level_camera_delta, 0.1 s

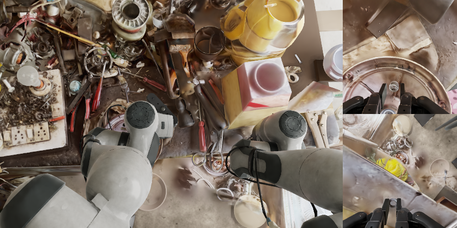R 277 1198 178, -4 100 5, -81 -1 -58, 16. L -94 1178 187, -6 100 3, 68 6 -73, 26. Camera 1212, 0 98 21, 100 0 0

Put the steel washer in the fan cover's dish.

R497463492500500500484 L484450504500499498501
